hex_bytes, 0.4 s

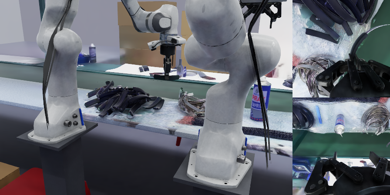R 417 59 1051, 20 89 42, -92 2 40, 88. L 104 320 1351, -2 100 -2, -2 2 100, 9. Camera 449, 0 30 95, 100 0 0

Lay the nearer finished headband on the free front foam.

80080080080080080000085559881D80B7F66B6FFF
